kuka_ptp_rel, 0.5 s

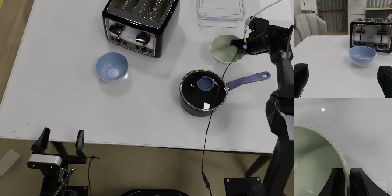R joints -10 134 -119 10 58 -2, 556 -319 85, 38 11 -92, -9 -98 -16, 4. L joints -6 0 3 -1 6 3, 183 291 184, 100 -4 -7, -4 -100 -4, 82. Camera -13 32 903, 40 2 -91, 2 -100 -1

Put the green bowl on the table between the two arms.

R: GRIP(0.0)
